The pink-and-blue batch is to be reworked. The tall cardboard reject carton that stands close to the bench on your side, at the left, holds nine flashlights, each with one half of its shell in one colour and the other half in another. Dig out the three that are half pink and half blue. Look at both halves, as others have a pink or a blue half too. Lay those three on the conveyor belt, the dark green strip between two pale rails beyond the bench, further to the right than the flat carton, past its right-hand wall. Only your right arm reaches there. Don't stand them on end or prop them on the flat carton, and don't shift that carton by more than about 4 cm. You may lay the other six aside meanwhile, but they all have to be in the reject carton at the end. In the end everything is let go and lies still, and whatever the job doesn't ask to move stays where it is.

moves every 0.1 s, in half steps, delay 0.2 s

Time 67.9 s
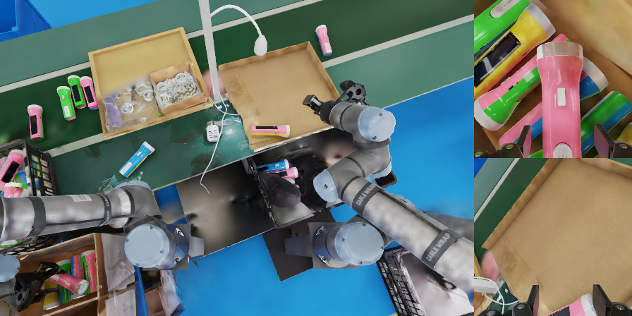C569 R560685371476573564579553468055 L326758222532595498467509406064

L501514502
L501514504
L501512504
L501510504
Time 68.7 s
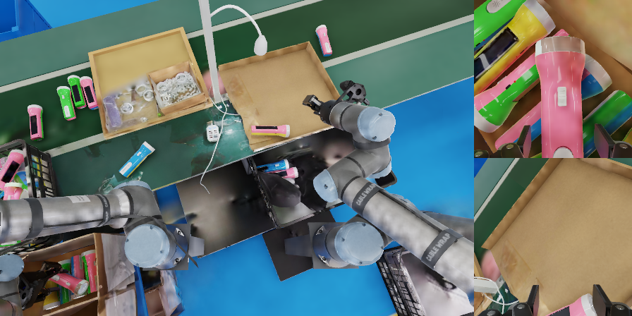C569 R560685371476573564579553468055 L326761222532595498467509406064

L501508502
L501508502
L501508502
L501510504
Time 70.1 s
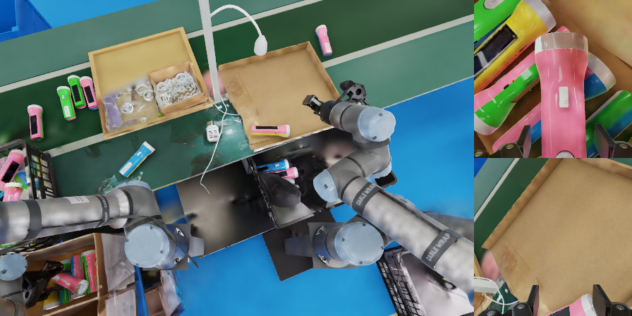C569 R560685371476573564579553468055 L326763223532595498467509406064

hold
L500500500500500500460
L501500498500500500460
L501500498500500500460
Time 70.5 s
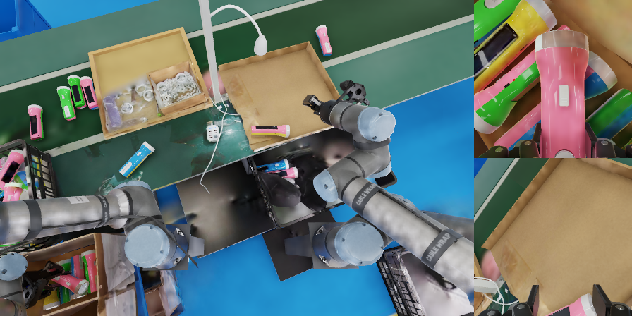C569 R560685371476573564579553468055 L326763223531595499467510406041

L501500498500500500460
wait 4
L499488498
L499476498
L499464498
L497454495
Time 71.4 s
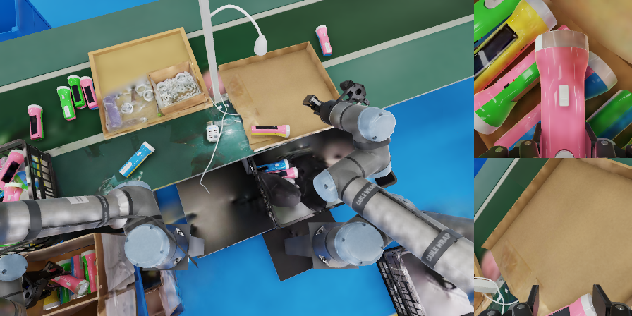C569 R560685371476573564579553468055 L326763223532595499467510406041

L497460495
L497470497
L497480497
L497488497
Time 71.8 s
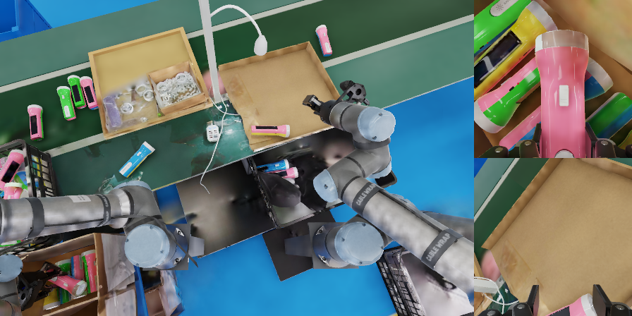C569 R560685371476573564579553468055 L326758223532595499467510406041

L496492499
L496496499
L498496499
hold
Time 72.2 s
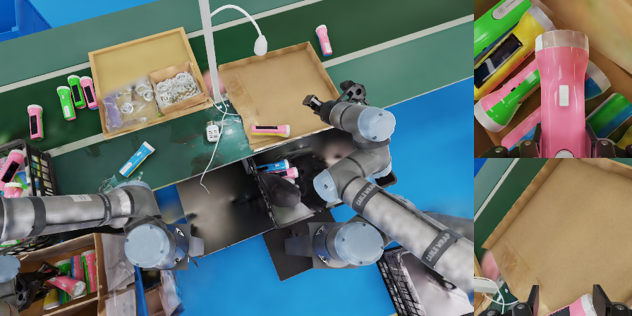C569 R560685371476573564579553468055 L326757222532595499467510406041

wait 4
L499488502
L504456507
L513408519
L528352531
L549304548
L573268565
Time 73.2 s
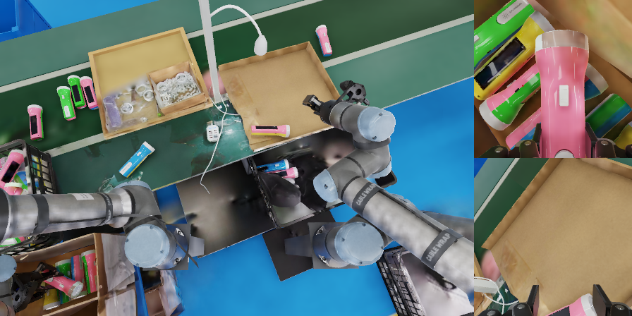C569 R560685371476573564579553468055 L327750223531595499467510406041

L565312557
L585304567
L605306577
L625302585
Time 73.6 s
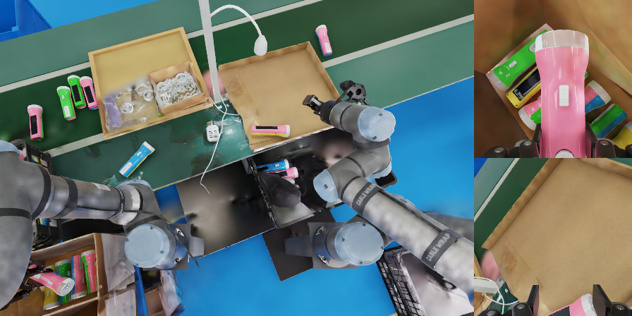C569 R560685371476573564579553468055 L334725230531595499467510406041

L634312589
L630340582
L606382566
L572426544
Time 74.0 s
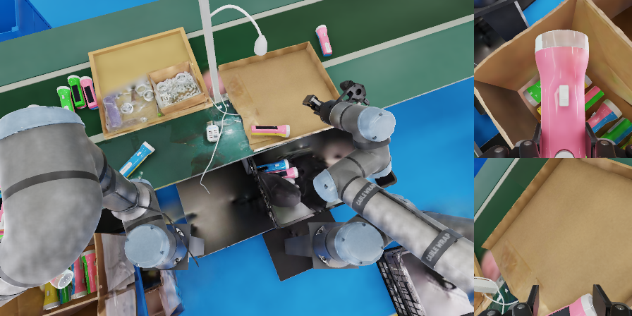C569 R560685371476573564579553468055 L348701239531595499467510406041

L544458528
L523480515
L510492507
L505498506
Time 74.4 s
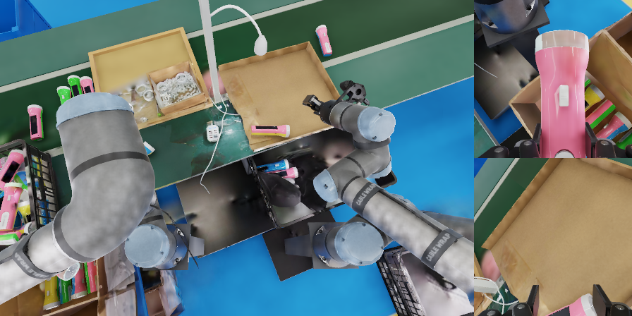C569 R560685371476573564579553468055 L357692244531595499467510406041

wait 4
L500506513502502499490
L505516545510506493490
L515532596523516484490
L533548658538524471490
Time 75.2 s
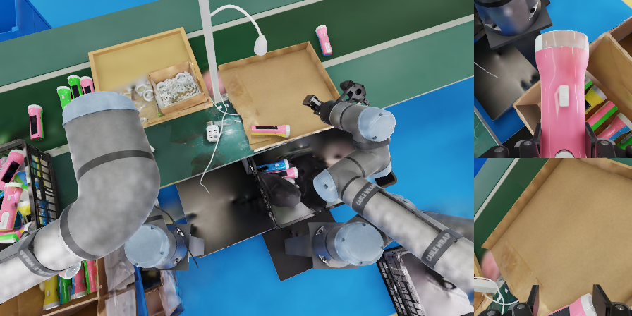C569 R560685371476573564579553468055 L357692246532595499466511406041

L560560716552532459490
L597560766560538445490
L586546717550532452490
L622536738550532442490
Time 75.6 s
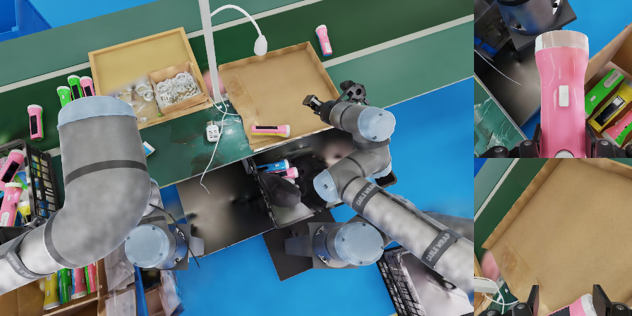C569 R560685371476573564579553468055 L362698266544589511459530414041

L660522749550532429490
L636514698540526443490
L673502712537526430490
L704488712532524420490
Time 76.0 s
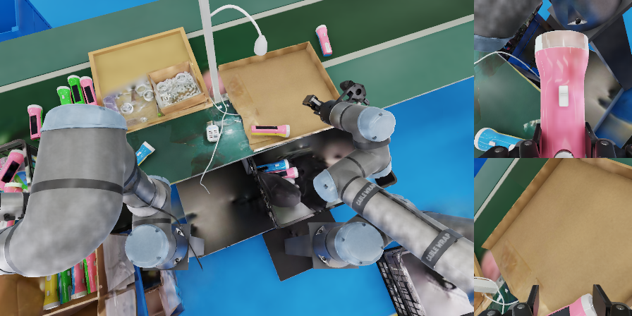C569 R560685371476573564579553468055 L377703295566572521459558430041

L670486667524520434490
L698476669518518424490
L716468659507516419490
L673472622502512436490
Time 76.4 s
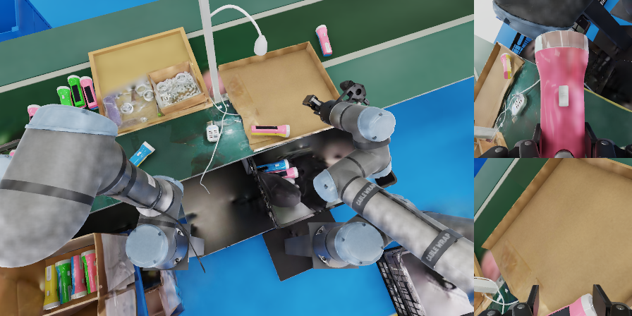C569 R560685371476573564579553468055 L398702319586547521473577442041

L689470616495512432490
L690472606486510433490
L696474599480510434490
L687478586476508439490
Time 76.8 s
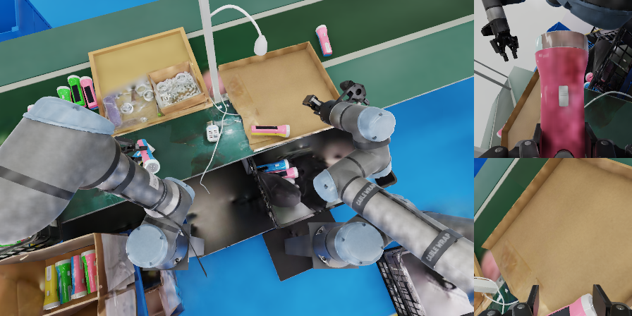C569 R560685371476573564579553468055 L421698335597519516493582443041

L661486568475508451490
L620492546479506465490
L577496529486504477490
L545498515491502487490
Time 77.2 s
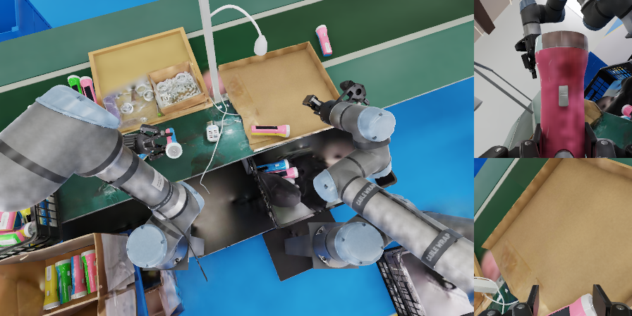C569 R560685371476573564579553468055 L443695345599496512511576436041

L522500509496500493490
L512500503
L504502501
hold
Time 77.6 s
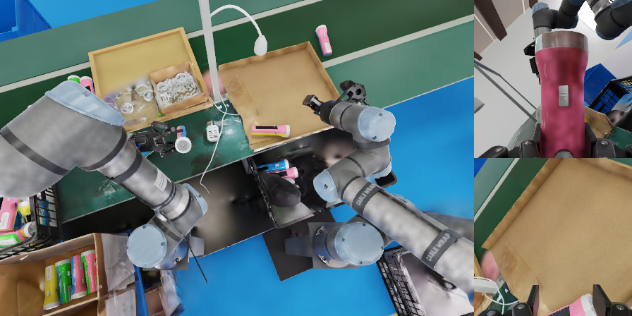C569 R560685371476573564579553468055 L448695347599492512514573433041

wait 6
R491500502499500502500
R469498506500500508500
R433496509498500520500
R387492515496500534500
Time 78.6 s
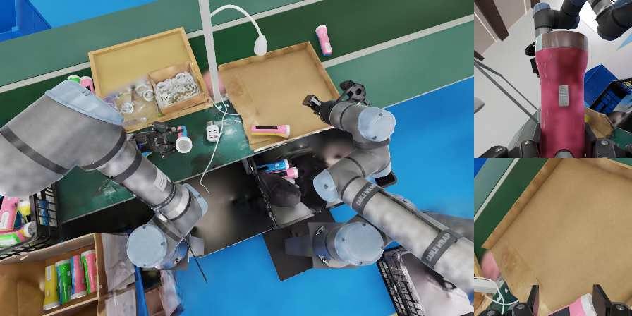C569 R560685371476573563578553468055 L448695347599491512515573433041

R342490514494500548500
R300490508491498560500
R266490496485496571500
R239492480479494577500
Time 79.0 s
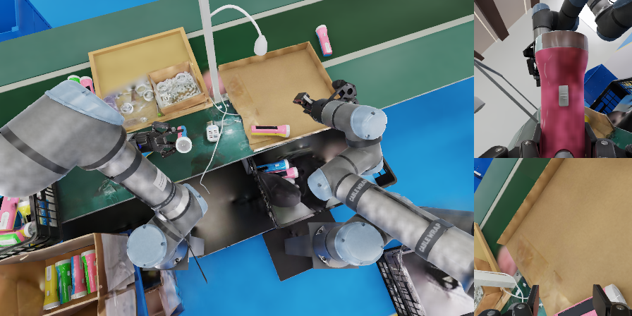C569 R545684373465570562569564467055 L448695347599491512515573433041

R294494477482494561500
R283496459475492564500
R276498438468490566500
R258500414461486570500
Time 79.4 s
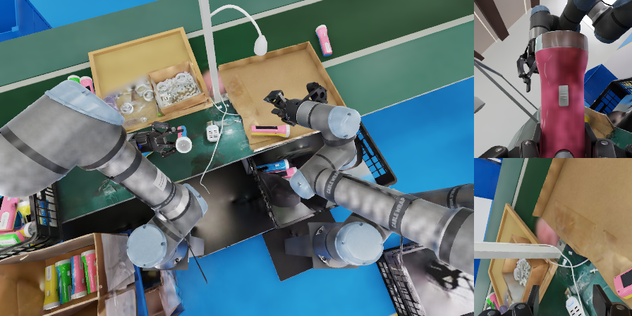C569 R514683370443560556547580462055 L448695347599491512515573433041

R309502425467488555500
R311504407463484556500
R319508393461482553500
R319510378457478554500
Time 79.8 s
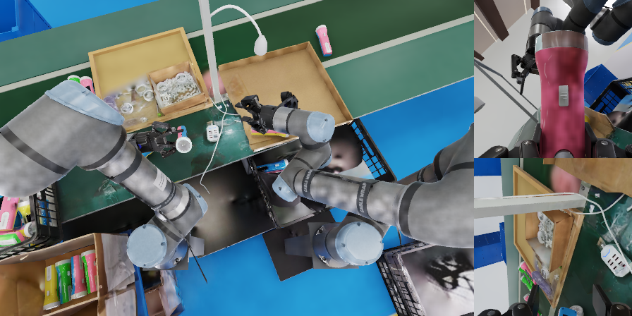C569 R492683363427551546530583453055 L448695347599491512515573433041

R330512369454478551500
R352514371455478545500
R383512386463480535500
R417510413472484525500
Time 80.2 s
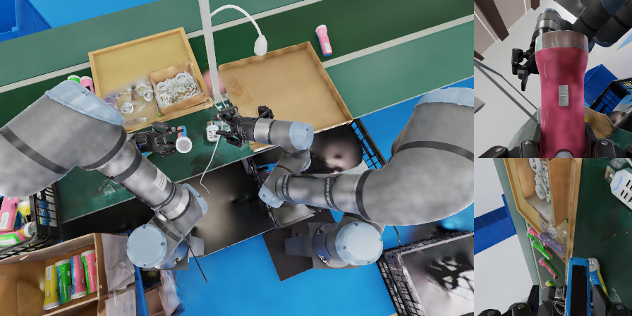C569 R471684348414541531516579441055 L448695347599491512515573433041

R448508443481490515500
R470504466489494509500
R485502481494496505500
R492502491
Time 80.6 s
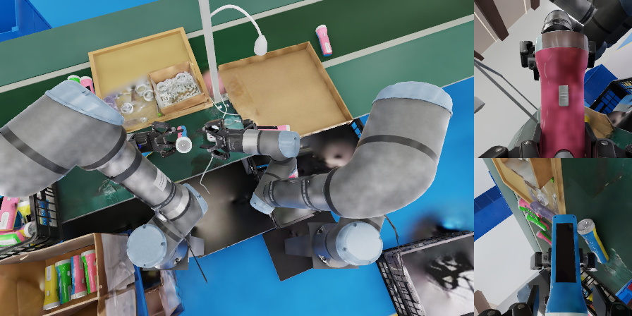C569 R461685339409535521512573433055 L448695347599491512515573433041

R495500494
R497500497
hold
hold
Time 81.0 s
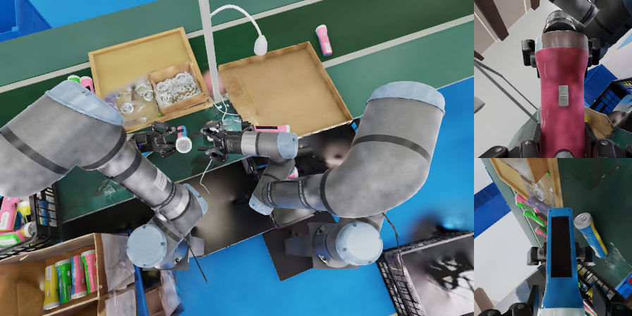C569 R460685338408534520512573432055 L448695347599491512515573433041

R471510506
R419528520
R393540525
R406536522
R433526516
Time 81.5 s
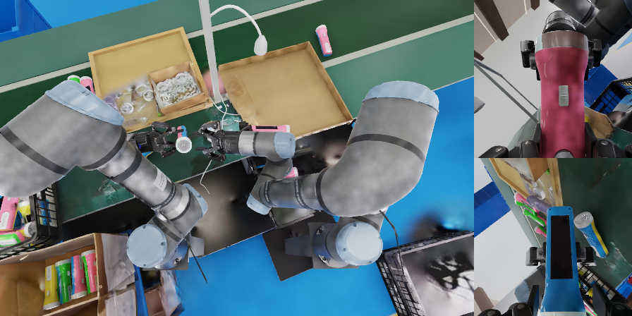C569 R455687339408534520512573432055 L448695347599491512515573433041

R462516510
R480508505
R491504502
R496504501
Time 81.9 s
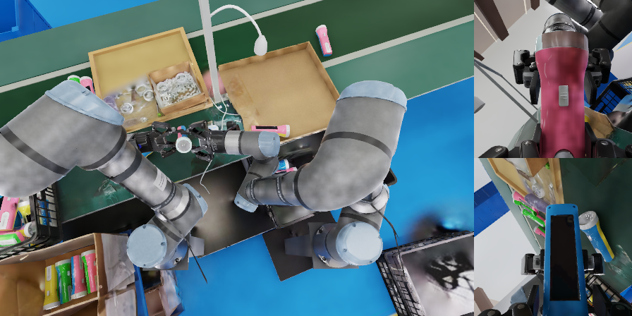C569 R447690341408534520512573432055 L448695347599491512515573433041

hold
hold
R500502500500500500460
R500500500500500500460
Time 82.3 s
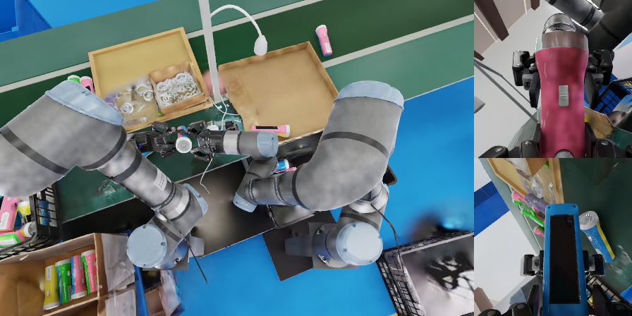C569 R447690341408534520512572432055 L448695347599491512515573433041

R500500500500500500460
hold
R500502500498500499460
R500502500498500499460
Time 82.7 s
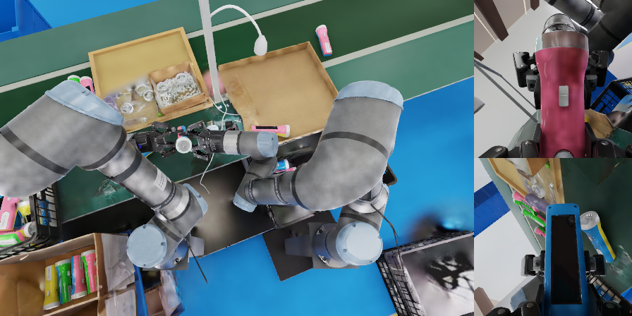C569 R447690341408534520512573432043 L448695346599491512514573433041

R500502500498500499460
hold
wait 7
L500498500498500499523
L500498500498500499523
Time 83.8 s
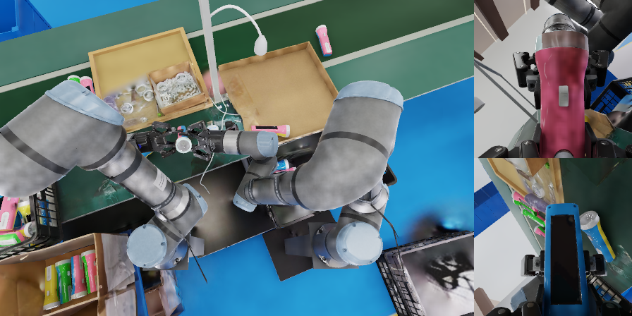C569 R447690341408534520512572432043 L448695346599491512514573433041

L500498500498500499523
L500498500500500500523
L500500500500500500521
L500502500501500502505
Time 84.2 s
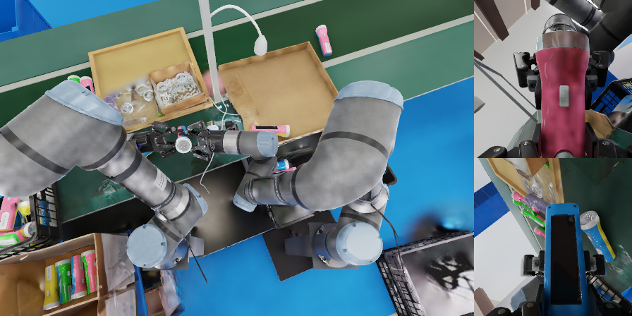C569 R446690341408534520512572432043 L448695347599491512515572432059

hold
hold
hold
hold
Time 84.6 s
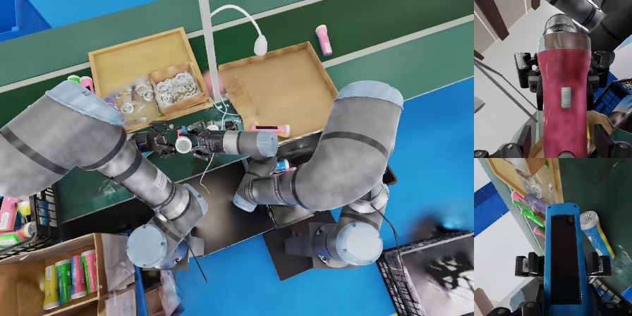C569 R446690341408534520512572432043 L448695347599491512514572433064

hold
hold
hold
hold
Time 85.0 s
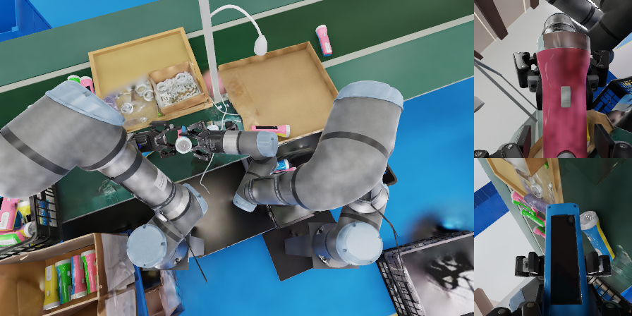C569 R446690341408534519512572432043 L448695347599492512514573433064

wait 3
L492500498504500501500
L472504490514498508500
L440510478529494521500
L399520460549490539500
L359534440564486560500
L320548418574486580500
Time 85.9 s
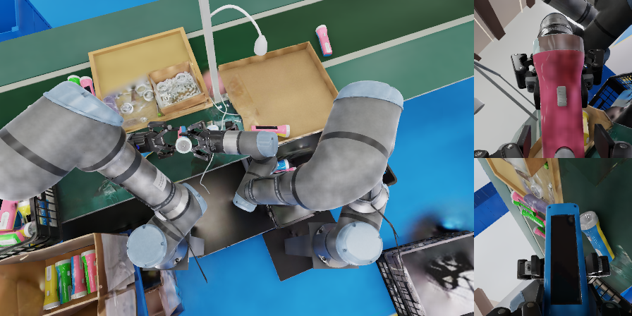C569 R447690341408534520512572432043 L444696345599496513511578439064

L284564393577486600500
L322554410559490582500
L300562385553492597500
L278566355541494608500
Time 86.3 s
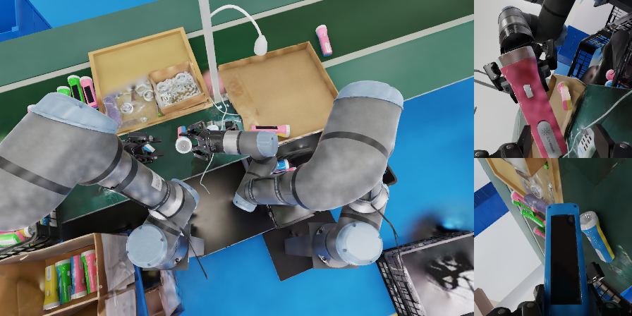C569 R447690341408534520512572432043 L422702335595523522485593466064

L321552379530494588500
L295552340520496602500
L281544302505496610500
L324532332499498587500
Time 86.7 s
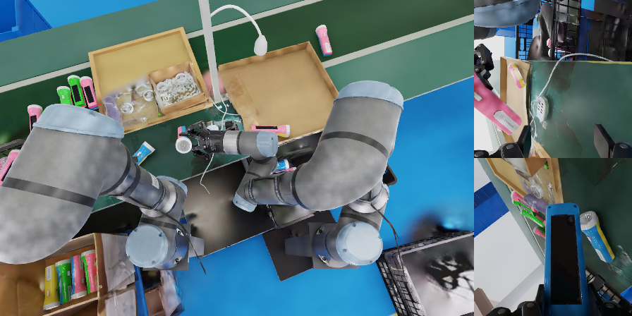C569 R447690341408534520512572432043 L399709320578554531450584481064

L315520291487498594500
L370510341487498567500
L364498302474496574500
L369484272463494575500
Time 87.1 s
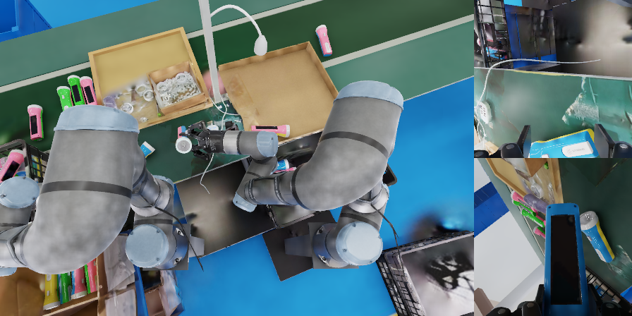C569 R447690341408534520512572432043 L376713298551580531421558480064

L400484310468494559500
L409470292460494557500
L429462296458494550500
L446458307458492544500
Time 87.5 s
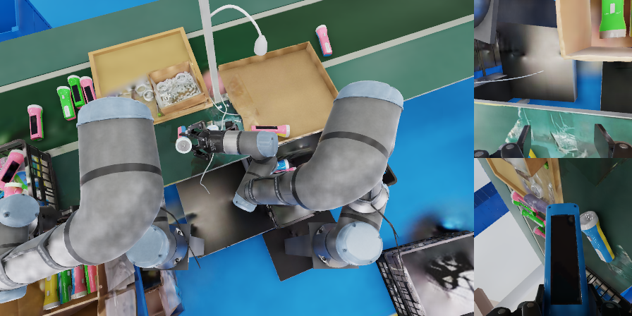C569 R447690341408534520512572432043 L362712275526594521409531472064

L463462343465494534500
L478472391475494522500
L490482436486496513500
L495490467492498506500
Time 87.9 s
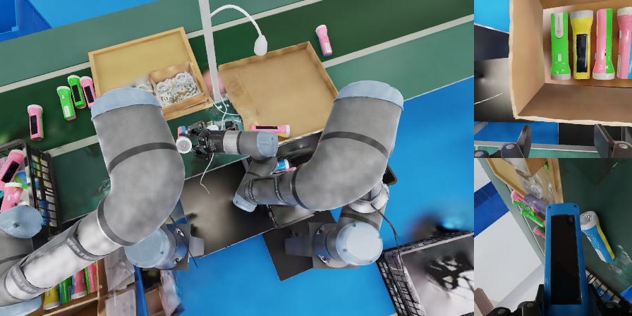C569 R447690341408534520512572432043 L356707253509599506406510467064

L499496483
L498498491
L499500496
hold
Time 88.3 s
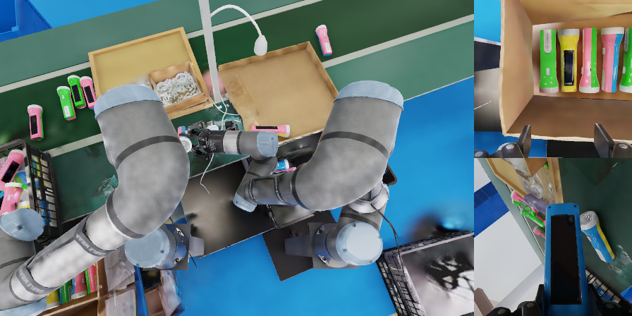C569 R447690341408534520512572432043 L355706249506600503406507466064

hold
R507498506502502499490
R522494523508504494490
R548486550517508486490
R583480581525514478490
R623474607534518468490
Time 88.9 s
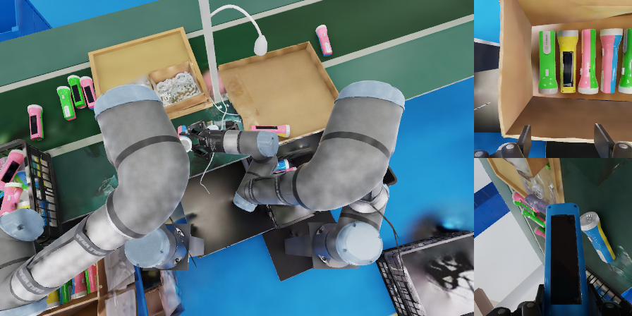C569 R448690342409535521512573433043 L355706249506600503406506466064

R665468628542522458490
R706468638547522447490
R743468638550522437490
R697478602538518449490
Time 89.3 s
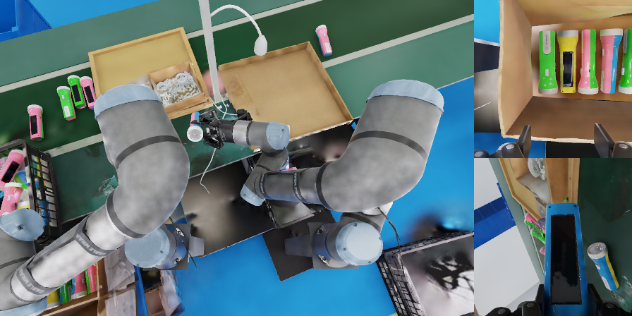C569 R463686356416542534518580443043 L355706249506600503406506466064

R721482592538516442490
R744488578538514436490
R698492556528510448490
R728496546528510441490
